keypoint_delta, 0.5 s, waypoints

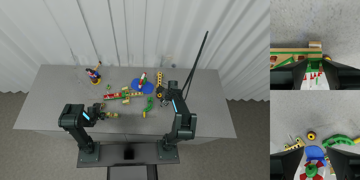R 230 948 428, -1 95 32, -66 24 -71, 49. L -287 1083 348, 9 86 50, -99 1 16, 31. Camera 1137, -1 89 46, 100 1 0

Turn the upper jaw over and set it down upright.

R500500500503499503497501496 L501510497514504491483505496
